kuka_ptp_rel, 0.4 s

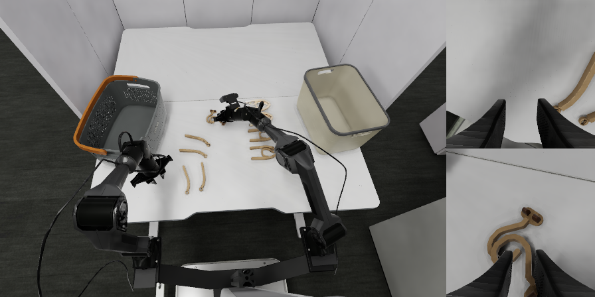R joints 23 148 -120 32 26 -20, 574 9 56, 52 51 -68, 46 -84 -28, 20. L joints -3 88 -51 -6 58 -38, 250 272 111, -3 -7 -100, 57 -82 4, 28. Camera -117 46 993, 48 -3 -88, -6 -100 0

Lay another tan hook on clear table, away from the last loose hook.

R: PTP_REL {A1 0.32, A2 6.24, A3 -6.42, A4 -0.19, A5 0.22, A6 0.58}
R: GRIP(18.9)
